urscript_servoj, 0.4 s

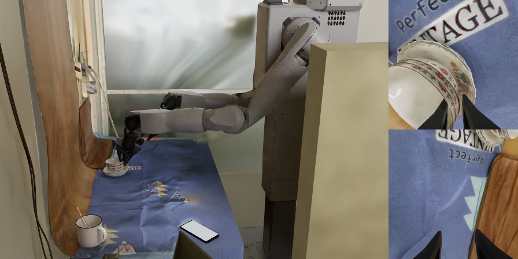R joints -9 -14 15 93 75 -7 61, 642 -166 112, 59 11 -80, 79 11 60, 35. L joints 39 2 -33 -50 -74 -7 66, 745 18 60, 27 -10 -96, -82 51 -28, 16. Torso joints -241. Base. Camera 644 1881 892, -11 -93 -34, -99 12 0
servoj([-0.1566, -0.2357, 0.2623, 1.6276, 1.3051, -0.1262, 1.0658]) # right
rq_move(156) # right
servoj([0.6735, 0.0352, -0.5685, -0.8672, -1.2837, -0.1256, 1.1522]) # left
rq_move(210) # left
set_torso([-0.241])
set_base([0.000, 0.000, 0.0000])

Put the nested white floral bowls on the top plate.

rq_move(153) # right
servoj([0.6809, 0.0352, -0.5659, -0.8702, -1.2837, -0.1256, 1.1513]) # left
rq_move(127) # left
set_base([0.000, 0.000, 0.0002])
